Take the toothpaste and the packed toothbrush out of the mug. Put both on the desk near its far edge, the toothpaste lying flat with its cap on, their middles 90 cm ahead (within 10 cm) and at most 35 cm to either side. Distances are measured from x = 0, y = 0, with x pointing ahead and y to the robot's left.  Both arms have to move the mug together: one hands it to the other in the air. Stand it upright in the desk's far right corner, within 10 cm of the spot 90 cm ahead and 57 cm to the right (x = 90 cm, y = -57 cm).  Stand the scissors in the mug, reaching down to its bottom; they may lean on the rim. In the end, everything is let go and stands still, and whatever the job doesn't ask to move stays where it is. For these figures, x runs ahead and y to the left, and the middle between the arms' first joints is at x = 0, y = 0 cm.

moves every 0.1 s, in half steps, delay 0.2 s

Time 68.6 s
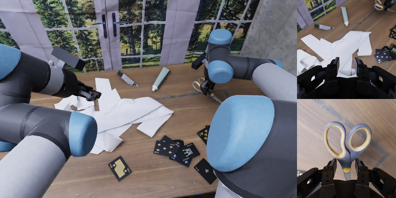C551 R570669402510599505571489570038 L454618353534582547581500442032

R527410550545546529490
R527408550545546529490
R528408548545546529490
R528408548545546529490
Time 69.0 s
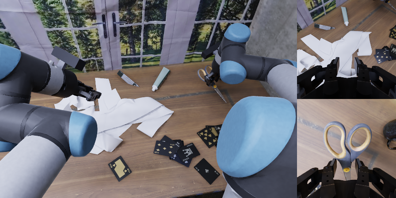C551 R573660408501597522584487552038 L454618353534582547581500442032

R528408548545546531490
R528408548545546531490
R528408548545546531490
R528408548545546529490
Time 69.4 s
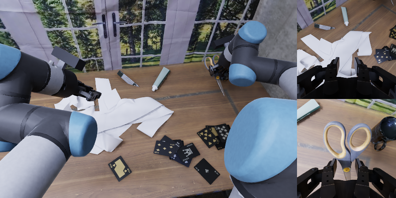C551 R577650414495592540594490533037 L454618353534582547581500442032

R520426534534534523490
R514446523524524515490
R508462514515514509490
R503476507507506503490
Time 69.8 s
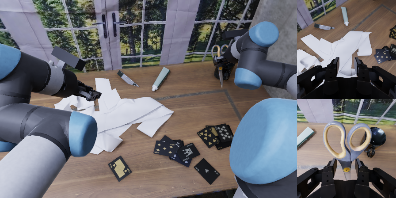C551 R580642419494583556599498514037 L454618353534582547581500442032

R500482502506504503490
R500484502
R498486500
R498486500
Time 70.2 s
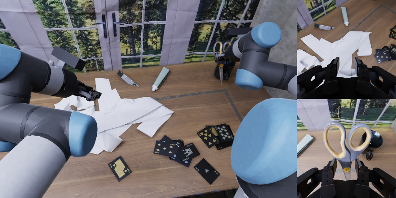C551 R581639421494580559599500510038 L454618353534582547581500442032

R498486500
R500486500
R500488500
R500488500
R500490500
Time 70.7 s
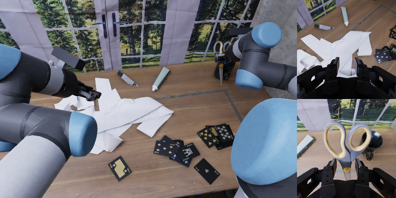C551 R581639421494580560600500510038 L454618353534582547581500442032

R500492500
R498492500
R498492502
R498492502
R498494502
R498494502
R500494502
R500494502
R500494502
R498494502
R498494502
R498494502
R505492515
R523488551507506497490
R548484601514512499490
R573488650523518498490
R595490689531524500490
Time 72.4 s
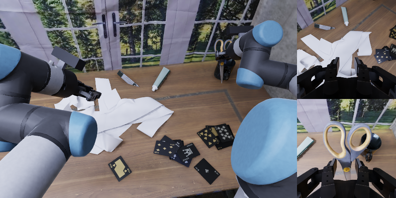C551 R581637423495579561600500509037 L454618353534582547581500442032

R605498707535526498490
R606504703536528501490
R596510679533524500490
R576514636526520501490
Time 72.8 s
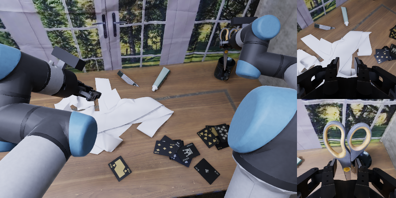C551 R591635443501572570600499500037 L454618353534582547581500442032

R552514589518512501490
R531514551510508502490
R518514526506504501490
R510512514
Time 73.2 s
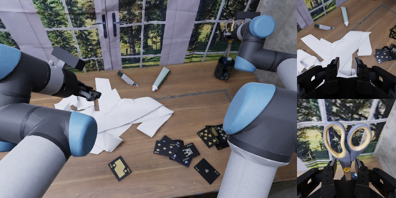C551 R601635461507563578600499492037 L454618353534582547581500442032

R507512507
R505512505
R504512503
R504512503
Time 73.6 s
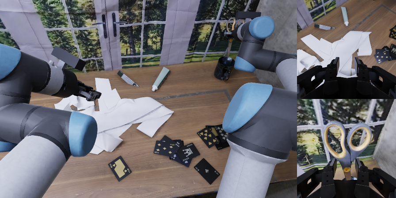C551 R602635463507561579600500491037 L454618353534582547581500442032

R502510500
R502508500
R502506500
R502506500
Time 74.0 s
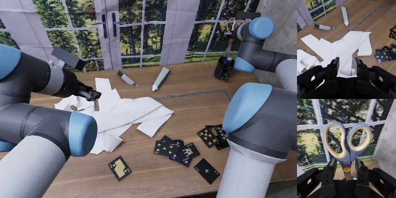C551 R602636463508561579600500490037 L454618353534582547581500442032

R502506500
R502508500
R502508500
R500506500
R500506500
R500504500
R500504500
R500504500
R500504500
R500504500
R500504500
R500504500
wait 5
R500510498
R500520498
R503528496
R503534494
R503538494
R503540493
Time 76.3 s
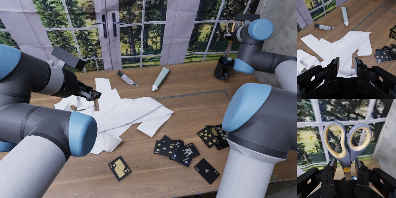C551 R602638463508561579600500490037 L454618353534582547581500442032

R503540493
R503542493
R505542493
R505542493
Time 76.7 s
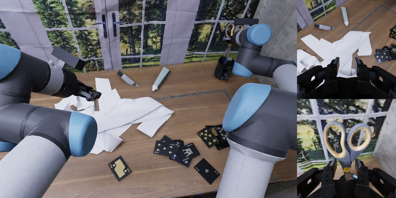C551 R603643462508561579600500490037 L454618353534582547581500442032

R505542493
R503540494
R503540494
R503540494
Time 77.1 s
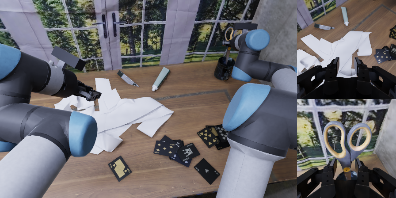C551 R603647462508561579600500490037 L454618353534582547581500442032

R503542493
R503542493
R503542493
R503542493
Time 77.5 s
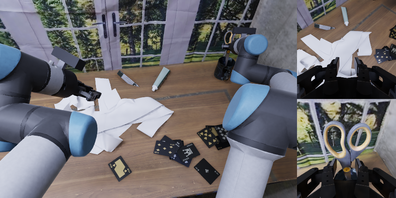C551 R604652461508561579600500490037 L454618353534582547581500442032

R503540493
R505540493
R505540493
R505542493
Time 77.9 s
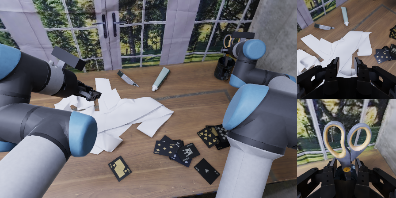C551 R604657460508561579600500490037 L454618353534582547581500442032

R503540494
R503538494
R503532496
R501528496
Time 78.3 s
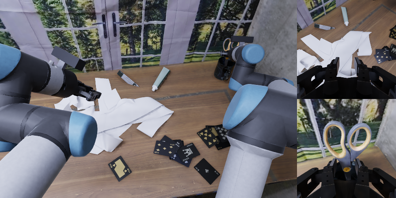C551 R605662459508561579600500490037 L454618353534582547581500442032

R500520498500500500514
R500514498500500500513
R500508498500500500513
R500506498500500500513
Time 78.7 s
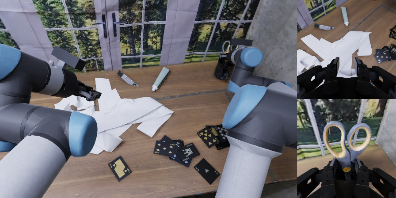C551 R605665459508561579600500490037 L454618353534582547581500442032

R500504498500500500509
hold
R499490486
R497476473
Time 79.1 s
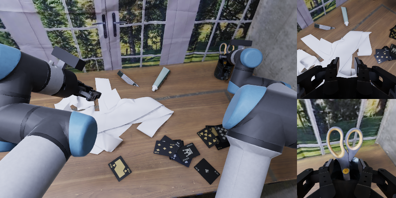C551 R605666459508561579600500490050 L454618353534582547581500442032

R496454448
R493430429
R490406402
R487390384
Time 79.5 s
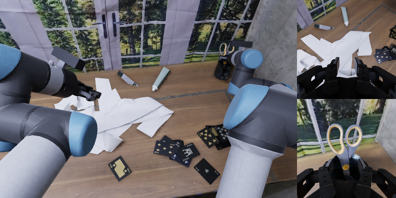C551 R605665456508562578599500490050 L454618353534582547581500442032

R486378369500498498509
R489400396500498498509
R488398392502500498509
R491424421502500498509
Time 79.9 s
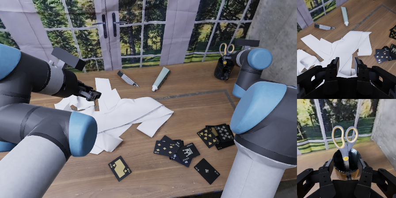C551 R603655443508562578599500490050 L454618353534582547581500442032

R494442446
R496460467
R497472483
R497478493
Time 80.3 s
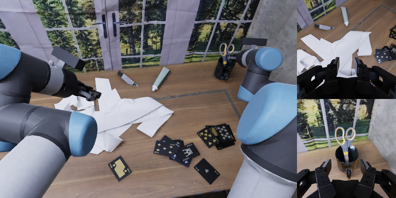C551 R602647433508562578599500490059 L454618353534582547581500442032

R498482498
R498484500
R500484500
R500484500
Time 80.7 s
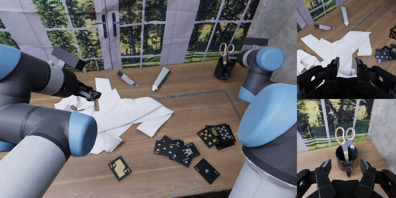C551 R602646432508562578599500490059 L454618353534582547581500442032

R500484500
R500486500
R500488500
R500490500
R500494500
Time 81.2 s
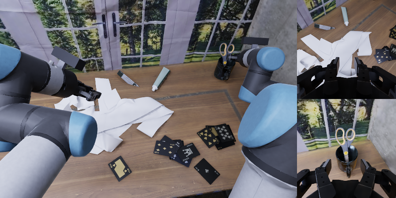C551 R602645432508562578599500490059 L454618353534582547581500442032

hold
hold
hold
hold
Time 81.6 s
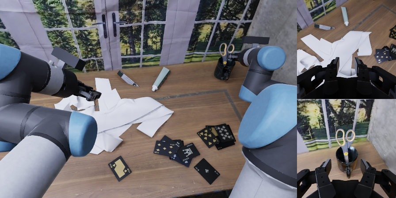C551 R602644431508561579599500490059 L454618353534582547581500442032

hold
hold
hold
hold
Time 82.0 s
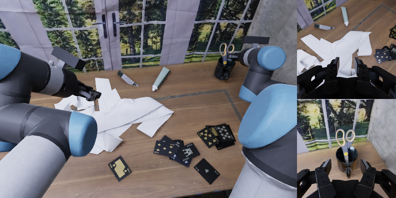C551 R602643431508561579600500490059 L454618353534582547581500442032

hold
hold
hold
hold
